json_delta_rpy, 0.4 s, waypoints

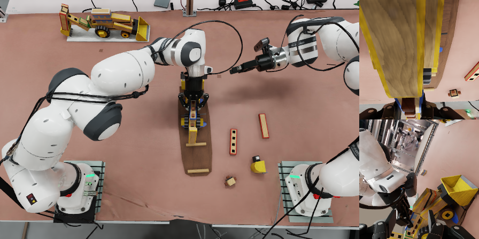R 475 -193 181, -22 97 -12, 35 -4 -94, 53. L 291 -9 129, -70 0 -71, -3 -100 2, 32. Camera -49 27 1057, 31 3 -95, 0 -100 -3

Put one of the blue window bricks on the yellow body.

{"right": {"position": {"x": -0.1, "y": 0.0, "z": 0.0}, "grip": 0.59}, "left": {"position": {"x": -1.4, "y": 2.4, "z": 0.6}, "rotation": {"roll": 0.3, "pitch": 0.0, "yaw": 0.1}, "grip": 0.00}}
